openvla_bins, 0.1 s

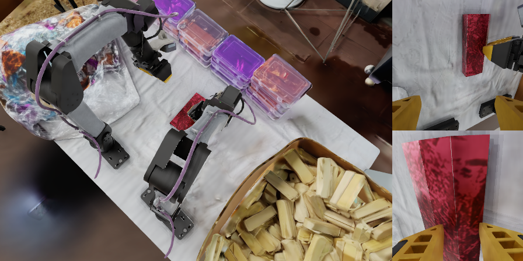R 3 -49 898, -38 -8 92, 67 67 33, 32. L -121 -179 804, 35 53 77, 68 42 -60, 70. Camera 893, 0 -26 -96

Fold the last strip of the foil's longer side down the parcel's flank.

128 128 128 128 128 129 90 128 128 128 128 128 128 193
